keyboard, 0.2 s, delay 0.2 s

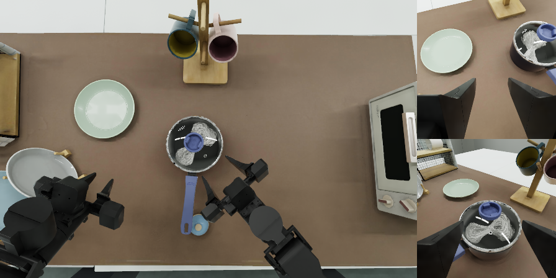R 24 558 -14, -60 41 69, 76 1 65, 74. L -254 534 -39, 22 76 61, 94 0 -34, 41. Camera 749, 0 99 11, 100 0 0

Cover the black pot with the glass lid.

R> f1 x1
